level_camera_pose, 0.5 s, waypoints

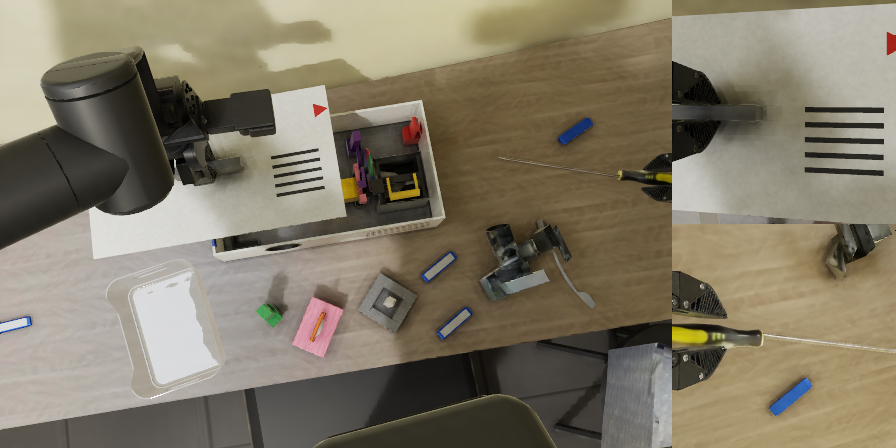R 512 913 232, -33 93 14, 8 -12 99, 27. L -184 798 216, 5 100 1, 16 0 -99, 14. Camera 990, 0 99 17, 100 0 0
R628728308467593514508488599027 L454700304505600501516500401014

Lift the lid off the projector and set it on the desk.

R636737301459591505511499599000 L437701303508600502516501401000
